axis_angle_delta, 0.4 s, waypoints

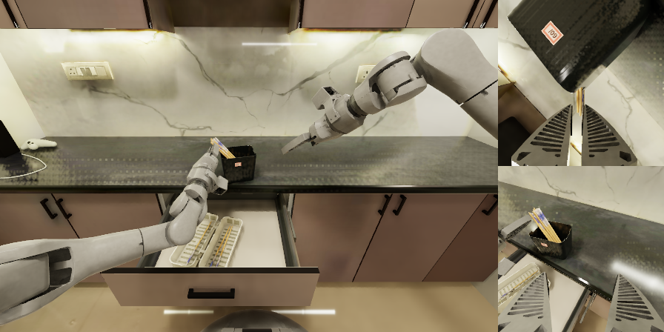R 510 -146 213, 61 34 -72, 49 -87 0, 119. L 629 173 153, 99 -5 10, 11 68 -72, 18. Base. Camera -121 24 503, 86 0 -50, 1 -100 0

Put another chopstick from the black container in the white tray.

right position: 0.0 0.0 0.0; rotation: -0.37 -0.60 -0.71 0.1
left position: 0.0 0.1 -0.3; rotation: 0.95 0.24 0.19 0.3; gripper: 2.0
base: 0.0 0.0 0.0
